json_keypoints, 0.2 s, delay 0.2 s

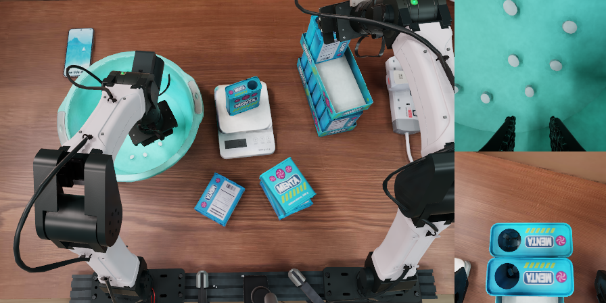R 513 -184 240, 57 17 -80, 27 -96 -1, 88. L 333 217 63, 1 2 -100, 45 -90 -1, 23. Camera 25 43 903, 30 1 -95, -1 -100 -2
{"right": {"points": [444.3, -204.0, 336.7, 498.3, -131.9, 240.9, 527.7, -235.6, 240.0]}, "left": {"points": [331.3, 214.5, 182.8, 342.4, 197.6, 62.6, 323.3, 235.9, 63.1]}}

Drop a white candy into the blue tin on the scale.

{"right": {"points": [444.3, -204.1, 336.9, 498.3, -131.7, 241.0, 527.8, -235.8, 240.2]}, "left": {"points": [332.3, 217.5, 171.3, 341.8, 199.0, 51.2, 322.3, 236.6, 51.3]}}
